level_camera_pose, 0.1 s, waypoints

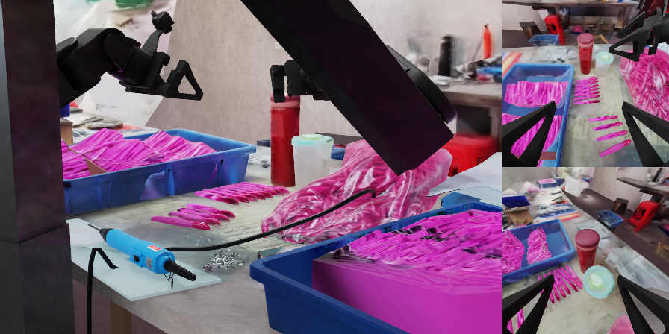R 94 144 1325, -21 46 86, 97 -1 24, 95. L -126 130 1258, 66 50 56, 65 -1 -76, 99. Camera 342, 0 21 98, 100 0 0
R524536581479546586597499524095 L468532564566550556565499424099

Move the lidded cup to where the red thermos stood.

done
